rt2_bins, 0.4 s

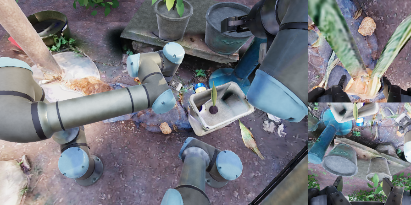R 258 -231 683, 71 -6 -70, -4 99 -13, 73. L 313 -7 244, 3 20 -98, -88 46 7, 63. Camera -149 1 986, 50 -1 -87, 1 -100 2

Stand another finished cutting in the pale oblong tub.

0 128 128 128 128 128 128 42 114 55 152 89 155 49 186
